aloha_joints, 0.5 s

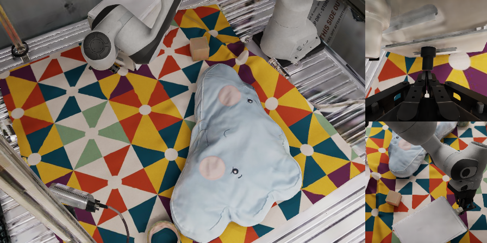R joints -6 38 -4 -105 -46 132 133, 601 -205 69, -10 -56 -82, -49 75 -45, 2. Camera 733 606 976, -24 -45 -86, -88 48 0
[-0.097, 0.662, -0.078, -1.832, -0.800, 2.303, 2.324, 0.02]

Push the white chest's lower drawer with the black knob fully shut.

[-0.107, 0.617, -0.077, -1.891, -0.803, 2.330, 2.330, 0.01]
